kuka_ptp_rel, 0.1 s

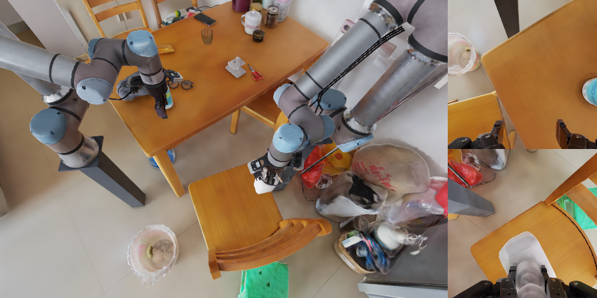R joints 198 -97 144 -137 -91 40, -217 -268 34, 3 0 -100, -93 36 -2, 31. L joints -10 -99 124 -114 -90 -8, 67 122 156, 0 0 -100, 100 -2 0, 66. Camera -532 -44 855, 49 -6 -87, -12 -99 0

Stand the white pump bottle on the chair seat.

R: PTP_REL {A1 1.45, A2 6.38, A3 0.21, A4 -6.55, A5 0.00, A6 1.45}
R: GRIP(0.1)
L: GRIP(65.7)
